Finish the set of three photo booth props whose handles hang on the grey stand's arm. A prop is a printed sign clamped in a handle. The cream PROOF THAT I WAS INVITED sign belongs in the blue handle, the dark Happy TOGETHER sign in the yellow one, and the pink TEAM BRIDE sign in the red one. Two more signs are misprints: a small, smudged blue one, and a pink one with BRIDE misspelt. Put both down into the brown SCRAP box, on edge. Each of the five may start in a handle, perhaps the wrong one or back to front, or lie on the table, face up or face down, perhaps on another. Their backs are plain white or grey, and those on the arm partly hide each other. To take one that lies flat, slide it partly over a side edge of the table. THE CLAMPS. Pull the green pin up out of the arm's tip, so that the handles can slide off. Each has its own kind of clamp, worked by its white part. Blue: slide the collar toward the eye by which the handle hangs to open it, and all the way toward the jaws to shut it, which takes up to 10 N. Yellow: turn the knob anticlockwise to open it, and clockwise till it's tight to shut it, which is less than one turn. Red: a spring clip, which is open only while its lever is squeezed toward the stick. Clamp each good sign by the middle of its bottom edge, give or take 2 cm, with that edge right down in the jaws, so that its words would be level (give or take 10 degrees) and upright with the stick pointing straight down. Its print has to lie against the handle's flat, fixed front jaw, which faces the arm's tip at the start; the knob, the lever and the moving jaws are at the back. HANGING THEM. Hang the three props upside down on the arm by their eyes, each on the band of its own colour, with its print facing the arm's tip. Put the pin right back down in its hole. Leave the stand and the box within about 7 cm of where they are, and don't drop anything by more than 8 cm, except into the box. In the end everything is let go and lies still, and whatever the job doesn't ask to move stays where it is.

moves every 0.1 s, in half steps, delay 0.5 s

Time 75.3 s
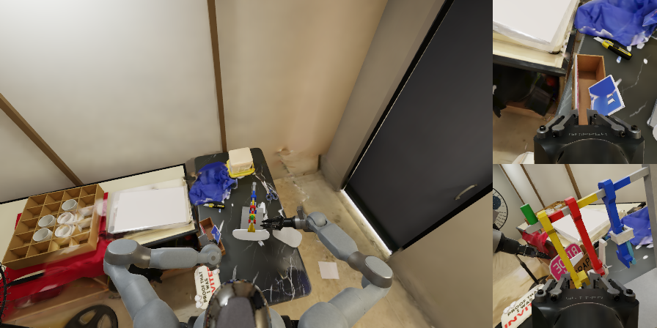C548 R522787390408537515530540587031e626726303 L448812374480581555587489547015e380715317

R502516444484514516500e516514446 L461508464508500489500
R501514437481518520500 L462520456512498484500
R499518447484512512500 L472524456506498489500
R497516447484512514500 L484524459510498485500
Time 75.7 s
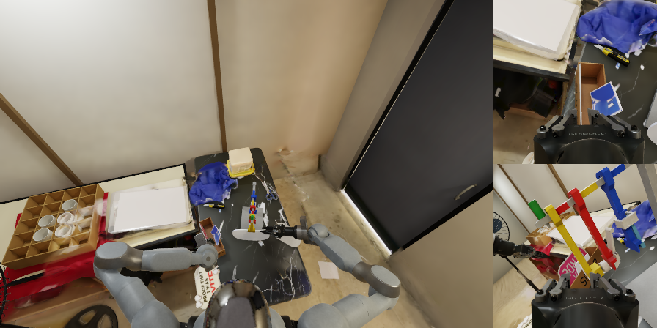C548 R523789381406528521534553578031e630727295 L444802371481581556587488547023e374710311

R501512439481518520500 L482530453517498478500
R501518448484510512500 L481532451506498487500e476506426
R499516447484510514500 L486528454508496485500e483504433
R500512443481518520500 L490526456518496474500
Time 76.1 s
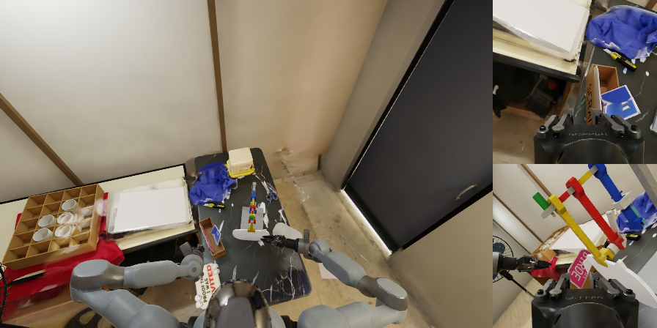C548 R523792371406520529535566567031e633729285 L435805364486578561585478548029e364710294

R500520445484510512500 L484530455508498485500
R497516447484510514500 L484532459510496485500
R502512444481518520500 L490532454518496474500
R498516445484510514500e502506470 L479538452506496487500
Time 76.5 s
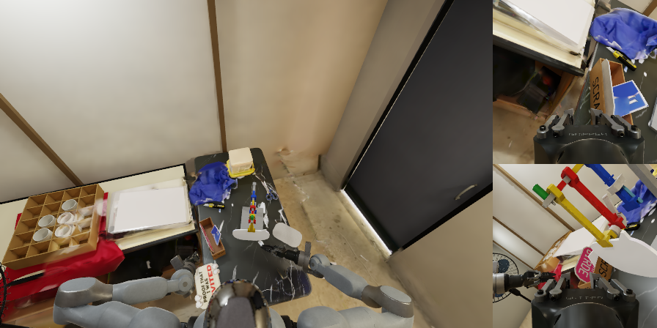C548 R523794362408514536533576555031e635728279 L432810356494573568581464546029e359710280

R499514447484510514500e502508470 L477530464508500485500
R502504472490510511500 L495514481510500487500
R497506479495502503500 L480518483506492503500e502534446
R500504472491508509500 L497514479516492490500e507556410
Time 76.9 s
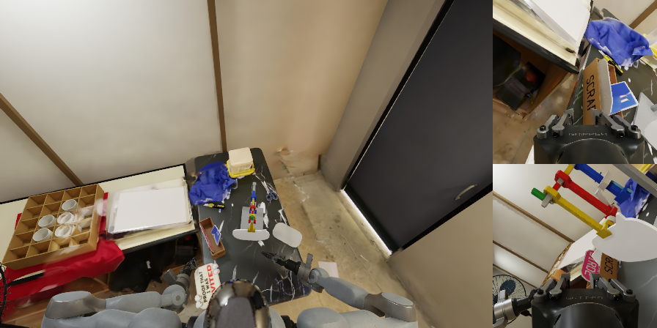C548 R524797353411507545529586543031e636728274 L431814349505565576572445543029e357709270

R500506470490508511500 L492518473514492488500e507552408
R497516447484510514500 L471534449519488480500e512552389
R502514444481518520500 L455546431524486473500e519554369
R496514445484512514500 L447544434519488479500e519540383
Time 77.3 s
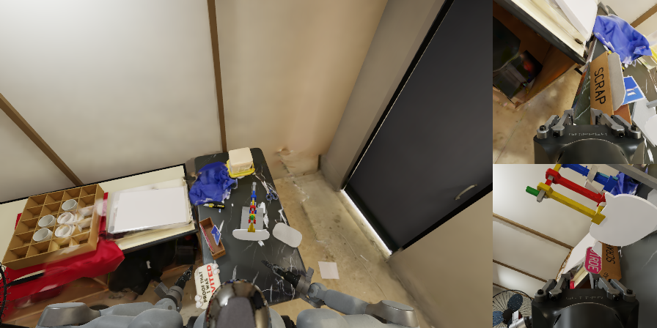C548 R524799344414505551524591533031e636730269 L428820342511562578567437541029e357709263

R495514449484512514500 L441552429517488480500e529540381
R502512444481516520500 L458550437517492478500
R495514447484510514500 L477534460512496486500
R497514449484512514500 L479538461512496486500e541542423
